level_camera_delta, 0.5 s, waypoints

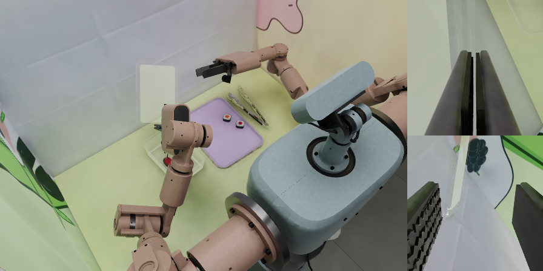R 0 893 881, -87 -12 -48, 46 -56 -69, 40. L -142 968 713, -45 67 59, -1 65 -76, 1. Camera 1180, 0 82 57, 100 0 0

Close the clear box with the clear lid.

R498500499500500500499 L525464542512507510499
